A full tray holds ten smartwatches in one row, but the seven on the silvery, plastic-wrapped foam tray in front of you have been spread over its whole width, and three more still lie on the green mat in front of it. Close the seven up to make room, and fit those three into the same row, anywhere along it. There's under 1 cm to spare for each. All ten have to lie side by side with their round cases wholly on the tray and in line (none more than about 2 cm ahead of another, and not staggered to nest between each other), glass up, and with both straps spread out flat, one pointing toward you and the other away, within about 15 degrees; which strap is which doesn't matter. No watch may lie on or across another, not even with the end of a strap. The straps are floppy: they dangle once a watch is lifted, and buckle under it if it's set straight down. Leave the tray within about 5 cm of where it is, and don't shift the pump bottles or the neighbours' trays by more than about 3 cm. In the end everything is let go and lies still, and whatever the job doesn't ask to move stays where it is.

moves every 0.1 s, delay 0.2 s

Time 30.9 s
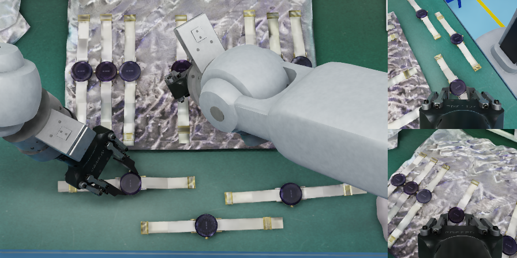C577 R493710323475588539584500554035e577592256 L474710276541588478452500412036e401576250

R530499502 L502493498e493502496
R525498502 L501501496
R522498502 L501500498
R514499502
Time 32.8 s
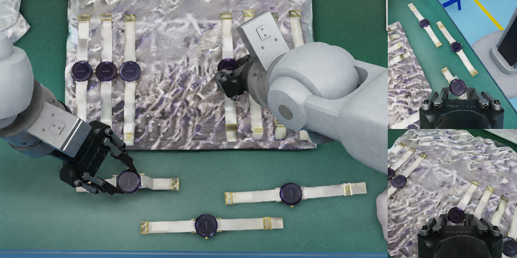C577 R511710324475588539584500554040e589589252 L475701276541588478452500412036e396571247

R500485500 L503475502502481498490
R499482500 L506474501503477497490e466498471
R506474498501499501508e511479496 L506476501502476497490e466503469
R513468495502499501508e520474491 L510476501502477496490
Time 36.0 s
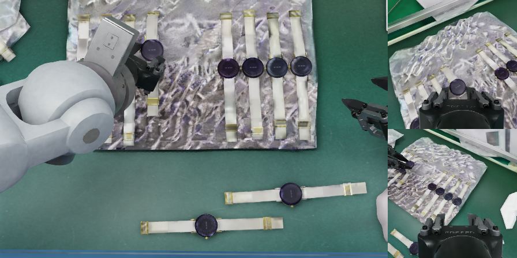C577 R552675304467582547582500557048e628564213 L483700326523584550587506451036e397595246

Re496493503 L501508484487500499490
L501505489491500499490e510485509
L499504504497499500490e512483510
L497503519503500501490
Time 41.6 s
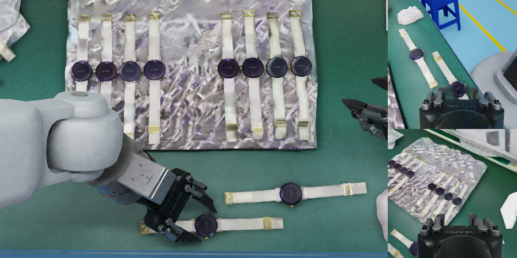C577 R552675304467582547582501557048e627561214 L505713260552581471452500412048e410585254

L499501499500500500475
L499493500500500500483
L499485500500500500488
L499473500500500500488
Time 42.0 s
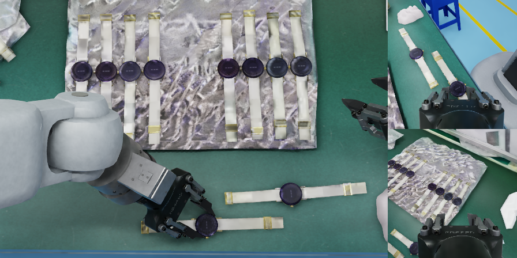C577 R552675304467582547582501557048e627561214 L505713260552581471452500412036e410585254

L500465499500500500488
L502476499e487492494
L502492498e492503496
L500501496
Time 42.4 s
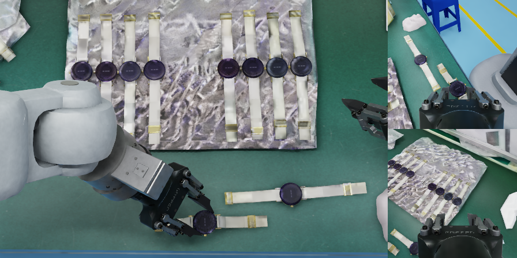C577 R552675304467582547582501557048e627561214 L504703261551581472452500412036e407579253

L500500498
hold
hold
hold
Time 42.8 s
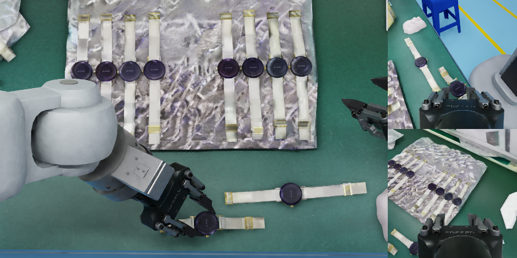C577 R552675304467582547582501557048e627561214 L504702260552581472452500412036e405580252

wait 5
L499488502
L499476504
L499465517500493500490
L497462525499487501490
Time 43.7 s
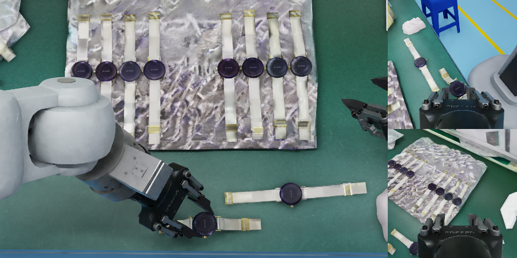C577 R552675304467582547582501557048e627561214 L504699261551581471452499412036e404578251

L494467535499481501490e478493486
L495473540498477501490e479501487
L493480543497475502490
L493484546498475502490
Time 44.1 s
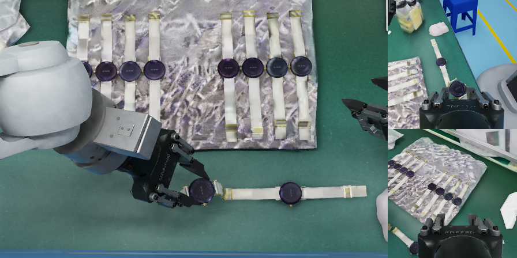C577 R552675304467582547582501557048e627561214 L502685273555582482473497404036e397573247

L491488551498475502490
L490491551498475502490
L491494552498474502490e500509501
L492496550498474502490e504509503
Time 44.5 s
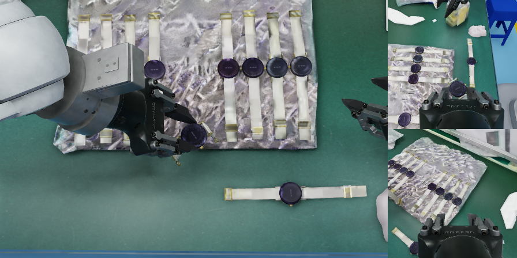C577 R552675304467582547582501557048e627561214 L500679292556583499510493401036e394573245

L491499550498475502490
L492500550498475502490
L491502551498475502490
L491503551498475503490e522504514
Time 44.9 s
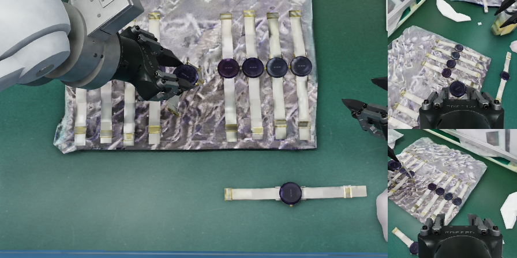C577 R552675304467582547582501557048e627561214 L497678312550585517547490412036e396576247

L492505550497474503490e528499516
L491506549498475503490
L490507541499479503490
L493508530498483502490e525499511
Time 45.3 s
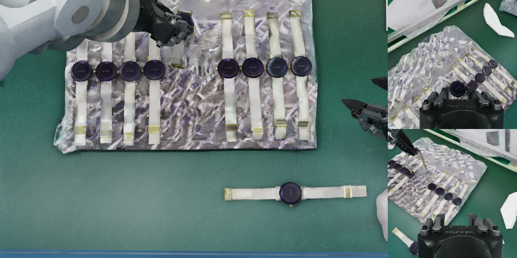C577 R552675304467582547582501557048e627561214 L495679332538588530576489436036e405579252

L499517502494491501490e518497508
L498527481491497501490
L497524461490499500490
L501514450490500500490
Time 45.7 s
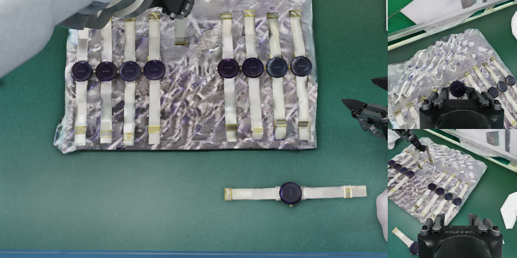C577 R552675304467582547582501557048e627561214 L494684339530590531587487452036e413579255

L504512443491501500490e489487495
L505513445493501500490
L502520451494501500490
L502523458496501500490
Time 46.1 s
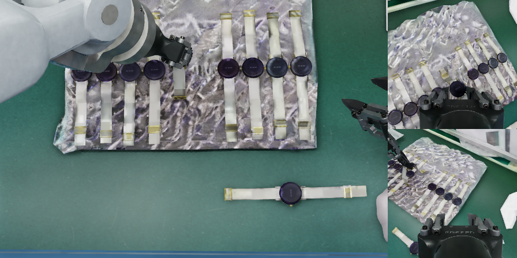C577 R552675304467582547582501557048e627561214 L494691319530594519587481455036e410577254

L501516481502501500490e501493500
L500507500507501500490e505488502
L498502520513500502490
L498505527517500502490
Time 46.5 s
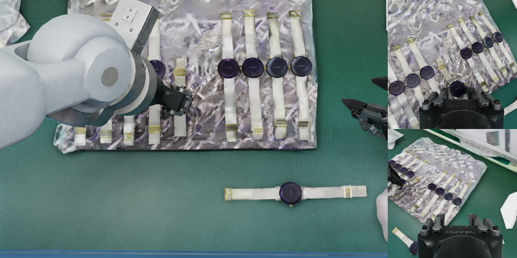C577 R552675304467582547582501557048e627561214 L494697308531593518587480455036e407577253

L498510527518500502490
L497513525519500502490
L498514524519501501490
L499515522517501501490e502527500
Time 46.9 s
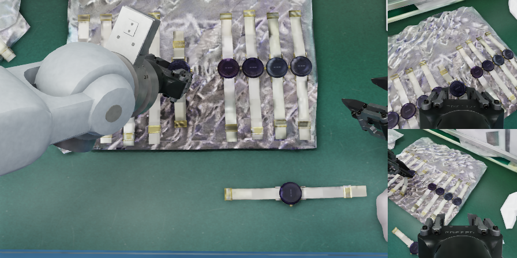C577 R552675304467582547582501557048e627561214 L493698321529586543587494452036e408578253

L498514518513500502490e503525500
L498511515510499501490
L500508500503499500490
L499508486497499500490
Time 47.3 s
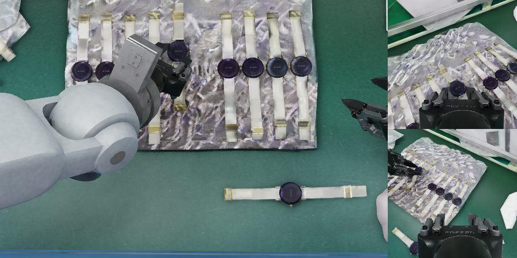C577 R552675304467582547582501557048e627561214 L493703330529574561587507451036e409586253

L500507481494500500490
L501506481493500500490
L501507491493500499490
L501509499493500499490e500506499
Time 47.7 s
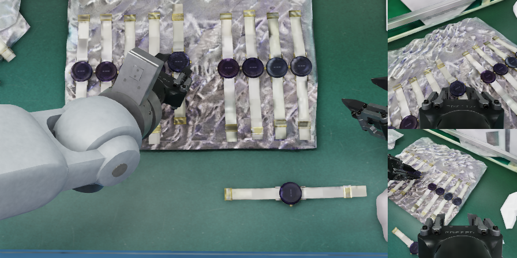C577 R552675304467582547582501557048e627561214 L493706325528576559587505451036e409588253

L498508504496499500490e501507500
L498506503498499500490
L499504501
L500502501
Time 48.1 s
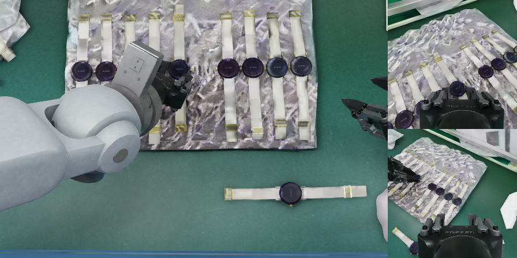C577 R552675304467582547582501557048e627561214 L493709324529580552587501451036e408589253

hold
hold
L500500500499500500514
L500499500499500500505
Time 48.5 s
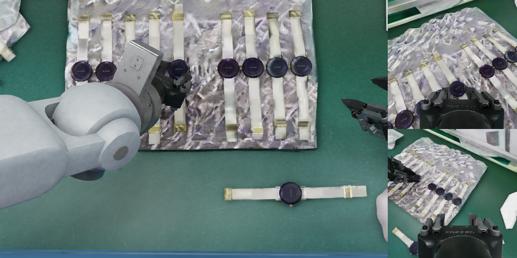C577 R552675304467582547582501557048e627561214 L493710324529581552587501451036e409589253

L500495501
L500490501
L501485501
L500482500
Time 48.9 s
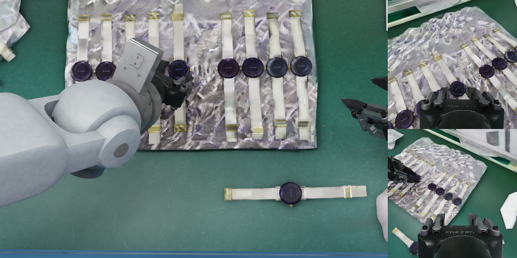C577 R552675304467582547582501557048e627561214 L493709324529581551587500451041e409588253

L508481491500507500508
L517481482500513500508
L523486473500519500506e491492496
L525490468500524500500e492494496
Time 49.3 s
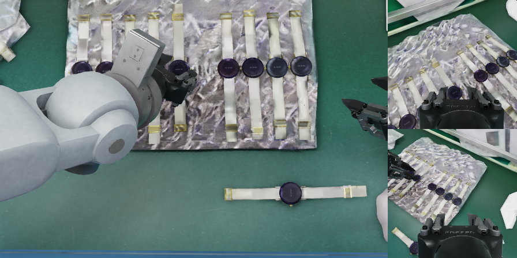C577 R552675304467582547582501557048e627561214 L496701322532581549584500445044e407584253

L526494467499524500500
L527495469500524500500
L527499468500525500500
L526501468500525500500
